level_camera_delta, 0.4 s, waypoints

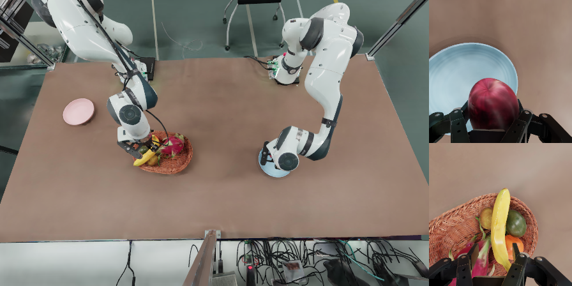R -363 873 312, -19 98 3, -82 -18 55, 57. L 332 972 294, 23 91 36, 16 -40 90, 68. Camera 1050, -2 94 35, 100 3 0

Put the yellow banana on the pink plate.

R500499500501499500501 L513504496499502494460
